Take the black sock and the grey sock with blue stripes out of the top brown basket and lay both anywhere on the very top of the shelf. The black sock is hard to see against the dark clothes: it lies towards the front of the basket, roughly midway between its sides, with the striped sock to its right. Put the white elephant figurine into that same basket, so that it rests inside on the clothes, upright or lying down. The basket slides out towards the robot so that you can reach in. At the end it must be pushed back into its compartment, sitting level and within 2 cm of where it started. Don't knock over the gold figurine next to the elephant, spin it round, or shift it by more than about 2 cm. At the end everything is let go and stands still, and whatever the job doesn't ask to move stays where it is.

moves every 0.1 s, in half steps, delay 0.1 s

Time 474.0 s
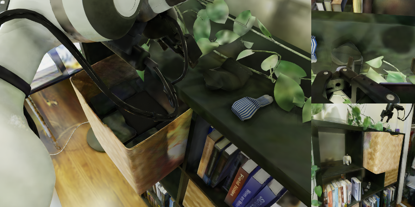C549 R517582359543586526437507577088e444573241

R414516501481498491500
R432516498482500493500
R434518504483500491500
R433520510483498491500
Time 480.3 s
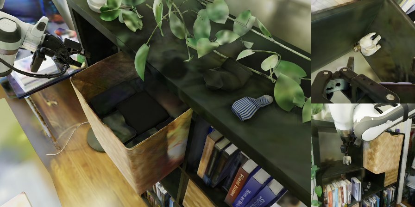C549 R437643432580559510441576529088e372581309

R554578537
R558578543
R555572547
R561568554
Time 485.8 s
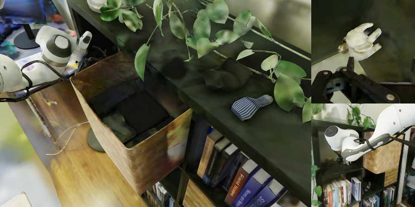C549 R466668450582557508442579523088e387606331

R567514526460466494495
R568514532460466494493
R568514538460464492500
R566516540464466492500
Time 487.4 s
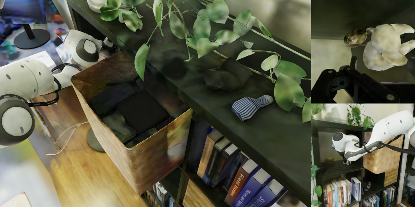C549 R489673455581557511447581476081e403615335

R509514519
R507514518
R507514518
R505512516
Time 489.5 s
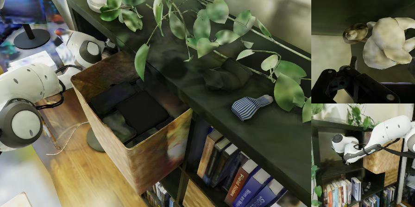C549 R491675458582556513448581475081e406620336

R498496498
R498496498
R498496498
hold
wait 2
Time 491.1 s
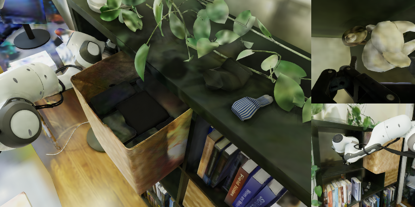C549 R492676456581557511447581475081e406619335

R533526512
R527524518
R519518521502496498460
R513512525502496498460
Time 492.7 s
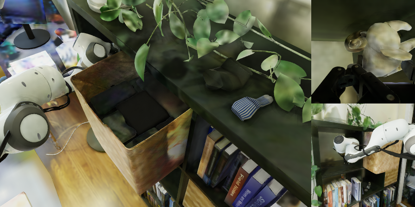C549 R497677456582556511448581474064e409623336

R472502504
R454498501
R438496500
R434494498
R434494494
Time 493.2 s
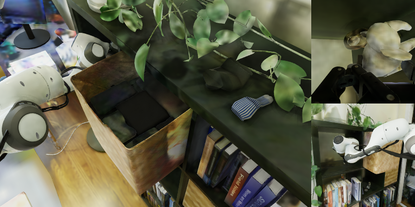C549 R495677457582556512448581473064e408622336

R443492489
R451492487
R457490485
R459490486
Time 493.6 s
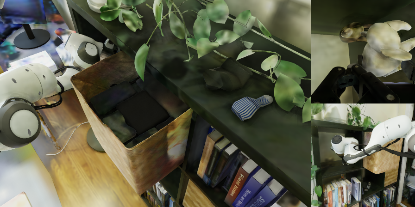C549 R489677457582556512448581473063e404620336

R467490488
R467488488
R467488488
R467488488
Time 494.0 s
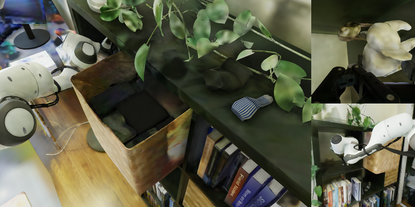C549 R486677456582556512448581473063e402618335

R471488490
R475488490
R481488491
R482488493
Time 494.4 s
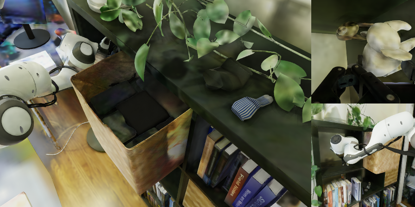C549 R484677456582556512448581473063e401617335

R482488493
R482488493
R484488493
R492488494
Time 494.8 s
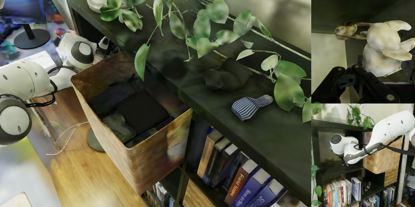C549 R482677456581557512447581474063e400616335

R502488494
R510488497
R514488499
R512488503
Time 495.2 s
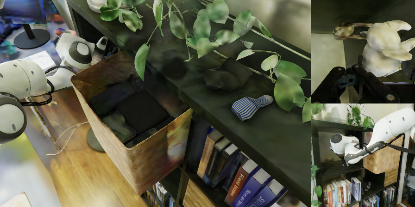C549 R481676455581557512447581474063e398613334

R508490504
R506494506
R504496506
R504498506
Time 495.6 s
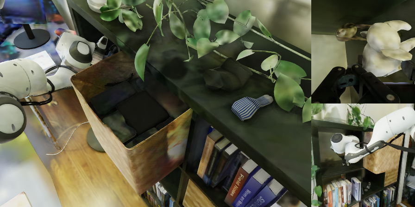C549 R482675454581557512447581475063e399612334

R502498506
R502498506
R502498506
R502500504
R502502504
R500504502
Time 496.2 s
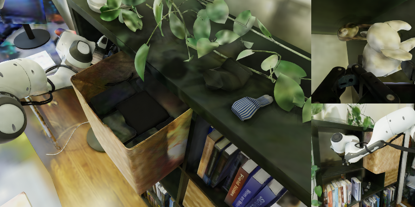C549 R482674455581557513447581475063e399612334

R500504502
R500504502
R500504502
hold
hold
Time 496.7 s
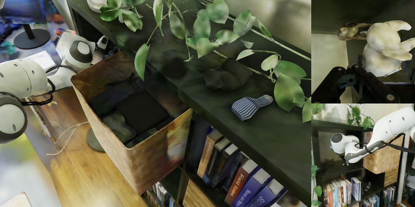C549 R482675455581557513448581475063e399613334

hold
hold
hold
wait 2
R500500498498502500517
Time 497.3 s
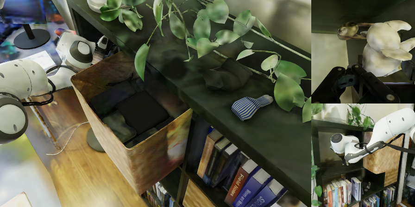C549 R482675455582556513448581475063e399613334

R500500498498502500517
R500500498498502500517
R498502498498502500511
R498506496
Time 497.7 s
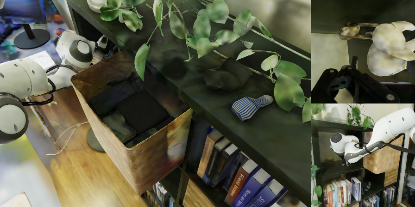C549 R482674456582556512448582475080e399613334

R498508498
R498508498
R498506500
hold
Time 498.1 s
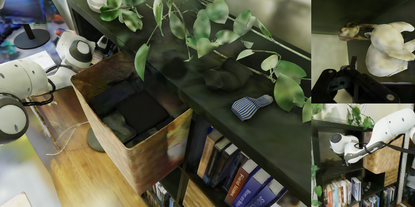C549 R482675455582556512448582474080e399614334

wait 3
R504504498
R508508498502502502500
R518516501502506504500
R526522502504510506500
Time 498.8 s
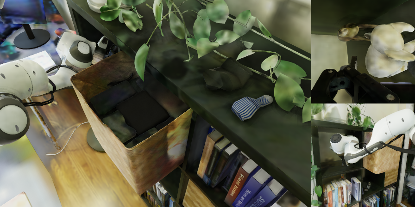C549 R483675455582556511448581475080e400615335

R532526506504512506500
R534528508504510506500
R529524512504508504500
R521520511504506504500
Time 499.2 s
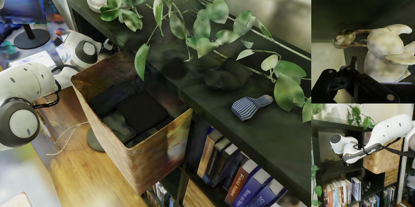C549 R487679454580559507443580479080e404620336

R511512511502502502460
R501506510502500500460
R495502510500500500460
R494498508500500500460
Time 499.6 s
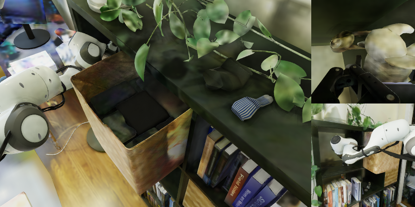C549 R490681455580560506442579482064e408625336

R494498506500498500460
R496498506500498500460
R498498504500498500460
R498498504
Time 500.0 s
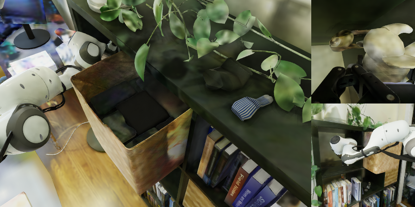C549 R490681455580560506442579482063e408626336

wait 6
R500496502
R498490502
R496482502
R488472499
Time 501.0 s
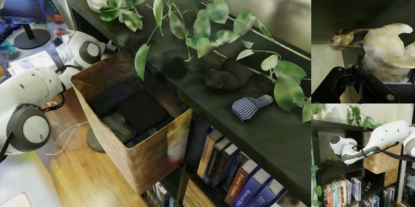C549 R489680456580560506442579481063e408626336

R480464497
R466458494
R457452489
R461458482
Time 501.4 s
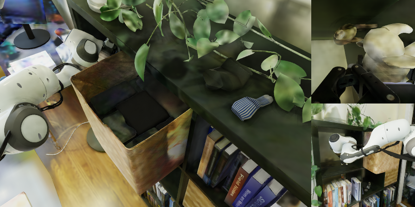C549 R486677458580560508442579481063e407625336

R467466474
R482478471496506500490
R494486470496506500490
R500490472496506498490
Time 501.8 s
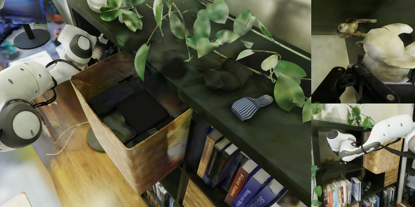C549 R481673459579560509442579481063e404621336

R502492472496506498490
R501490476498506498490
R499488478498506498490
R499490478498506498490
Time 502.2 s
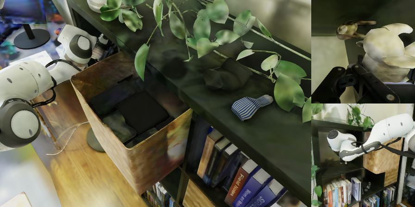C549 R481673458579560509442579481063e403620336

R501496480498506498490
R503504484
R504508492
R504506496
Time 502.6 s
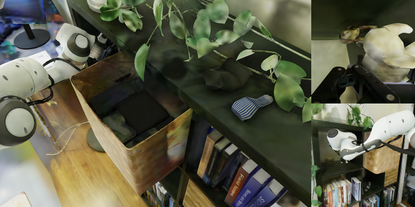C549 R481671455580560506442579481063e402617335

R502504500
R502500504
R500498506
R500498506
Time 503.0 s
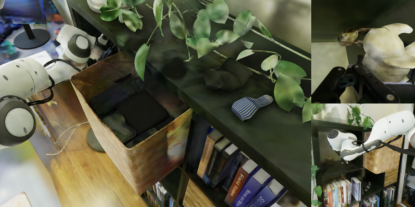C549 R481672454580560505442579481063e402617335

R500498506
R500498506
R500498506
R500498504
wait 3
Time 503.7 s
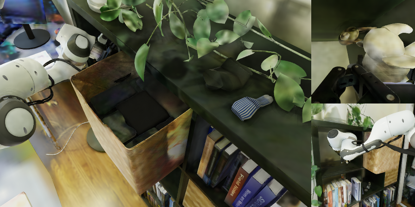C549 R481672455580560506442580482063e401617335

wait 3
R490502493
R479500485
R456496465
R435492446
R431488440
R426484428
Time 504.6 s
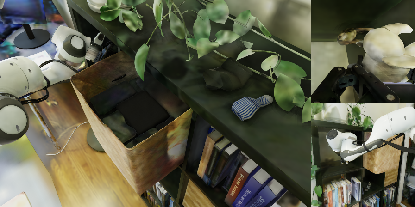C549 R476671453581558505444581481063e398613334

R427484420502498506490
R429486414502498508490
R427484408502498508490
R428482404502498508490
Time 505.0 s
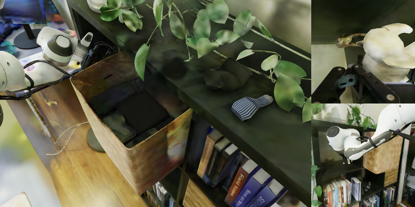C549 R466668445582557505445581482063e389601328

R428480404502498508490
R446488423502498508490
R451482421502498508490
R453474419502498506490
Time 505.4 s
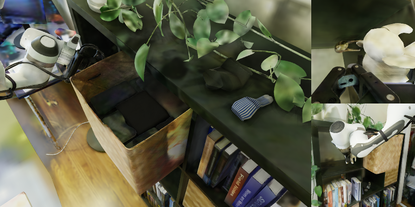C549 R456664436582558505444581481063e384590320

R449464415502498506490
R445436407502498506490
R446410399500500508490
R456386399500502508490
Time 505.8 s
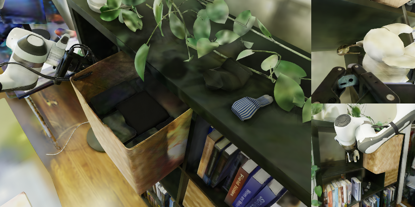C549 R450657429582557506445581481063e382581312

R464374404500504508490
R479368417500512508490
R490366429500518508490
R499364444498522508490
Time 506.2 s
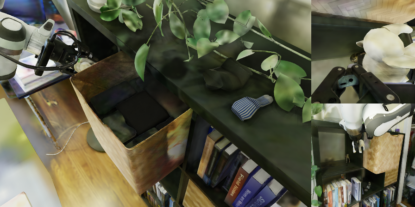C549 R445634416582558501443581487063e384570300

R502360458498526506490
R504362464496528506490
R506364468496530506490
R520380459496530506490
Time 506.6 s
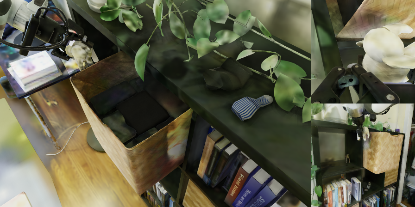C549 R447614410581558491441581495063e386568297

R539394452498532506490
R549424449496530504490
R555446447496526504490
R553462447496522504490
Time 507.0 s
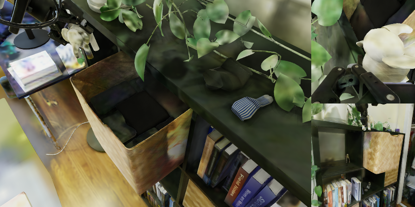C549 R453596400578559477441580505063e387569299

R534480468498514504490
R534490464498514504490
R539498456498516506490
R549500443498518506490
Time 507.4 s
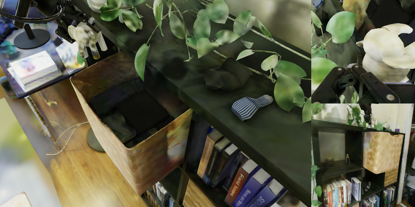C549 R461591392575558467442581511063e390569299

R539502458500514506490
R543506454502514506490
R543510448502514506490
R552514437502518506490
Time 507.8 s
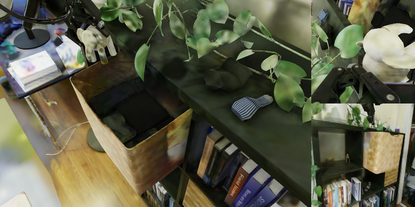C549 R469590386572557460444581515063e392569299

R539516450504514506490
R543518446504514506490
R546520441504516506490
R552520433504518506490
